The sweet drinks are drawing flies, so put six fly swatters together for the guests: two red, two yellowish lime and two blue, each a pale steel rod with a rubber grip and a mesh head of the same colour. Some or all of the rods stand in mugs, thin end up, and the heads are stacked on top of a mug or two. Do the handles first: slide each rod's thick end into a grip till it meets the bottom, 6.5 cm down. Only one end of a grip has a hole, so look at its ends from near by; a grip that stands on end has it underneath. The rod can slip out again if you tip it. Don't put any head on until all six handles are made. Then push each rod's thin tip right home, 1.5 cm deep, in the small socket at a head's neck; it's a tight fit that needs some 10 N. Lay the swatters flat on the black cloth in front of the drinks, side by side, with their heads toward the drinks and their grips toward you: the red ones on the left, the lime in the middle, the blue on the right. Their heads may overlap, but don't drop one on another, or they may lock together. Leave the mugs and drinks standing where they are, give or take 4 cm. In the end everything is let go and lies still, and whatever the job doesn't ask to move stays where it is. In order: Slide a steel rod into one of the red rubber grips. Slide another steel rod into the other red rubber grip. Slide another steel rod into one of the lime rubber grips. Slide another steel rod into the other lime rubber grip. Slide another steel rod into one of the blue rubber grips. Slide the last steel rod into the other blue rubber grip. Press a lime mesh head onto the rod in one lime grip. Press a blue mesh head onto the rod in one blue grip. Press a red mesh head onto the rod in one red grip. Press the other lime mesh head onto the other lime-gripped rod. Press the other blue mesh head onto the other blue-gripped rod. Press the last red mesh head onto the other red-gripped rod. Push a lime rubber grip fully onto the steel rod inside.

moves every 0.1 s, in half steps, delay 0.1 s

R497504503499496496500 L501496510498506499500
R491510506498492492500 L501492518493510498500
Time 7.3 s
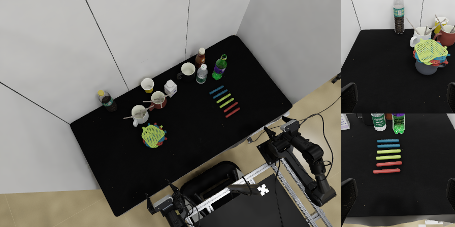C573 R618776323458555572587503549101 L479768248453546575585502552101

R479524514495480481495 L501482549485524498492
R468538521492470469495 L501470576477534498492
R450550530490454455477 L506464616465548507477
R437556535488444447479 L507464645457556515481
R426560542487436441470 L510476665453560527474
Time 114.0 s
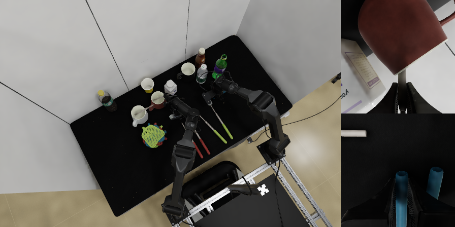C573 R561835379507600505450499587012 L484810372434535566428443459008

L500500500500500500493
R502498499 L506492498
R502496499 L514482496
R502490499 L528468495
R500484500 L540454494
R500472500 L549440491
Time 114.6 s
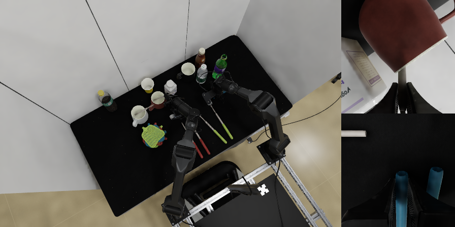C573 R561835379507600505451499587012 L486808372434535567428443460008

R500462500 L555434488
R505450497499500504490 L558430485
R509442496496502509490 L562426484
R523444492491506515490 L567420480501498496493
R537454484485508521490 L573416479502498493493
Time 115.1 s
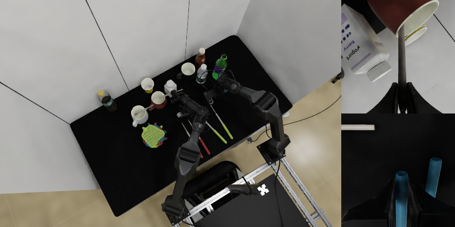C573 R563828378505600503452500588012 L498795371435535567428443460008

R547460482482512525490 L572434467506508469493
R549462483481514530490 L571454457513520447493
R547460490484516535490 L562480459516528428493
R544460493489518536490 L555498467519530416493
R536458495491518537490 L550510479518530411493
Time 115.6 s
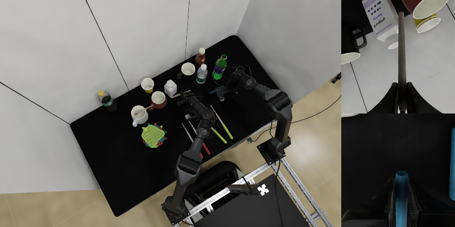C573 R575823374487599489462506593012 L510786365456546577410472466008

R530456496494520539490 L546512486516526409493
R524454498496520538490 L546510494513524408493
R520452499497520538490 L551506497511524406493
R512450497501518535490 L556502502508526405493
R505450497503518534490 L559498505504526404493
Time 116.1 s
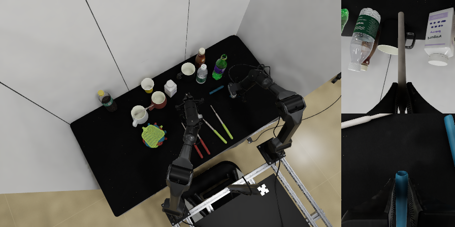C573 R582816373463592487477504597012 L518789364501552585407532482008

R495450495502516532490 L560494507502528404493
R491452496501514529490 L560494507498528403493
R481456497502510522490 L561500505494530406493
R474460494503506518490 L561500505492530407493
R471468493501502512490 L568496507495526419493
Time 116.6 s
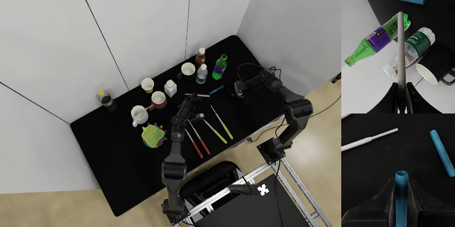C573 R581810372448585492487501599012 L529791365546539580440580495008

R471474493502498508490 L572492508498522428493
R476478496502498506490 L564492508500514452493
R479478497 L554492509501506471493
R485480500 L536488505502502485493
R488480503 L526484504501500489493
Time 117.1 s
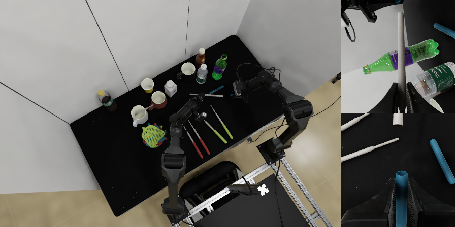C573 R579808371446584492487502599012 L539792367562526574464593497008

R488480503 L513484503502500491493
R488480503 L509484502502500491493
R490482503 L509486502502500491493
R490484503 L509486502502500491493
R494488502 L508488500500500494493
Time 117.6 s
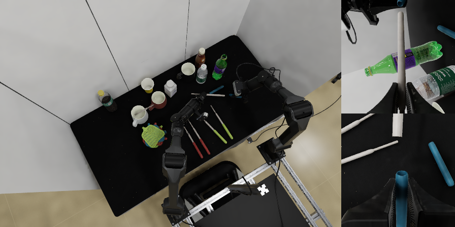C573 R578807371445583493487500599012 L540792367563524574466594498008

R496494501 L506492500
L504494499
L502496499
hold
hold
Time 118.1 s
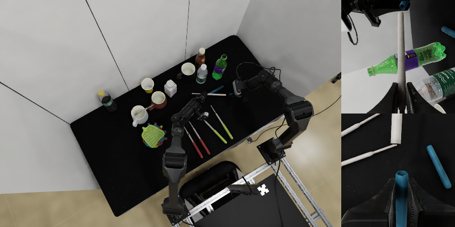C573 R577806371445583493487500599012 L541791367563523574468595498008

R492496494
R485492489
R478488487
R477488490
R480492495
R484494500
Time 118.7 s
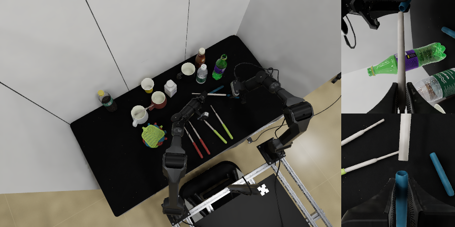C573 R573804368444583491486501599012 L541791367563523574468595498008

R491496504
R497498505
R502500506
R502502506
R502502506
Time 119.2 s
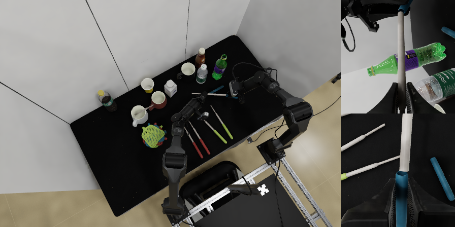C573 R572803368444583491486501599012 L541791367563523574468595498008

R503502505
R503502505
R503502505
R503502503
hold
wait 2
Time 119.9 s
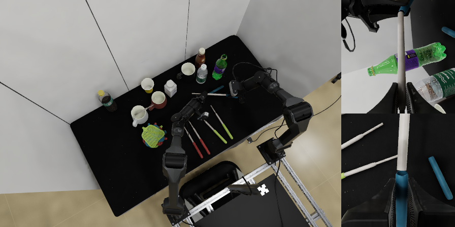C573 R572804369445583493487500599012 L541791367563523574468595498008

hold
R496498499
R489498497
R489496497
R489494499
R494492500
R496490501
R500490500
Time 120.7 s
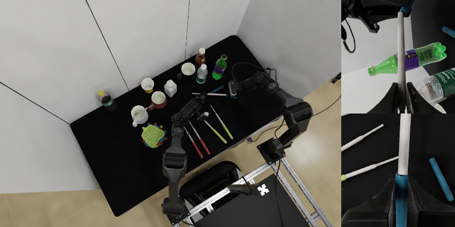C573 R571803368445583492487500599012 L541790367563523574468595498008

R502488499
R503488497
R503488497
R501492496
R501492496
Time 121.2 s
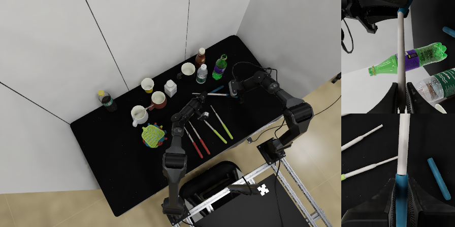C573 R571802369445583493487499599012 L541790367563523574468595498008

R501494496
R499494496
R499494496
R499494496
R499494496
R499494496
R499496498 L498504501
L498504501
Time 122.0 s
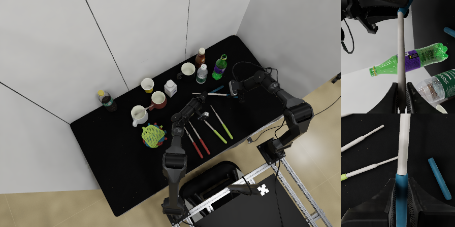C573 R572801368445583493486500599012 L541790367564522574469595499008

L498504501
L498504501
L498506501
R502502499 L498506501
R506504500 L498504501
R502512501 L498504501
R499520502 L496504501
R499520502 L496504501
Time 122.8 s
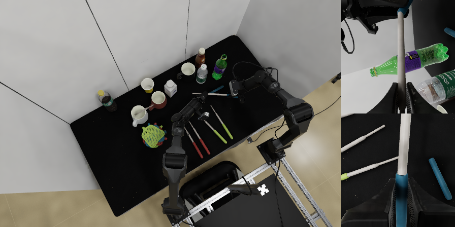C573 R572801368445583492485500599012 L541790367564522574469595499008

R499518502 L496504501
R499518502 L498504501
R500516500
R501516502
R501516502
R501514502
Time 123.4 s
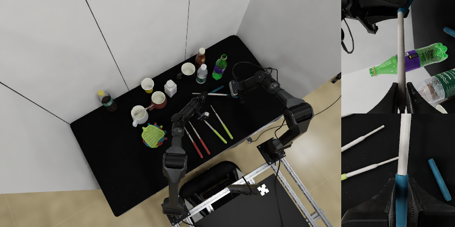C573 R571802368444583492486500599012 L541790367563523574468595499008

R502512499
R502508499
R502504499 L500496500
R500502500 L500494500
L500494500
